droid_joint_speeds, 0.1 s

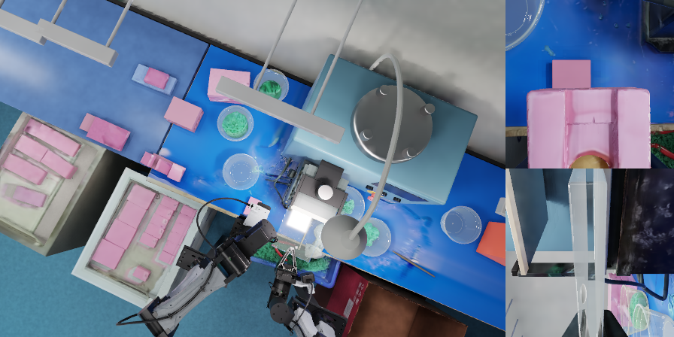R joints 81 92 9 82 74 90, 198 -19 152, 99 12 -1, 0 -2 -100, 8. L joints -27 68 64 -64 -10 -26, 242 138 193, 41 -2 -91, 0 -100 3, 45. Camera 307 173 1174, 9 4 -100, 40 -92 0

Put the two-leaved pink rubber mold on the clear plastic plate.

[0.00, 0.00, 0.00, 0.00, 0.00, 0.00, 1.00, -0.83, 0.92, 0.90, -0.10, -0.21, -0.59, 0.65]
